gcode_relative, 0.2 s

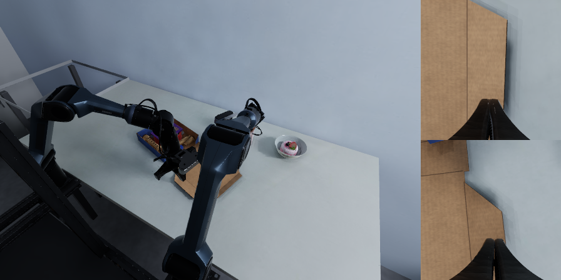R 458 -157 65, 12 44 -89, 94 -35 -5, 0. L 234 -102 62, 0 -21 -98, -97 22 -5, 0. Camera -109 -429 657, 63 39 -67, 52 -85 0

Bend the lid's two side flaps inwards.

T1 G91 G1 X-0.2 Y-5.4 Z-0.5 A-0.7 B-0.9 C1.9 S0.2
T2 G91 G1 X-0.1 Y0.0 Z-0.5 A0.1 B0.1 C-0.2 S0.0
